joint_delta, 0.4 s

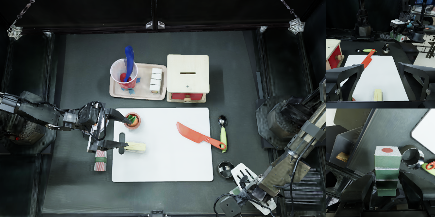R joints 51 -4 31 -1 62 19, -236 -278 118, -1 0 -100, 83 56 -1, 38. L joints -12 -20 61 -10 -27 2, -66 90 202, -15 -95 -26, -99 13 12, 64. Camera -260 -16 1049, 30 -1 -95, -2 -100 0

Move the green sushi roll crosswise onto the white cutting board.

R389503475502522318489
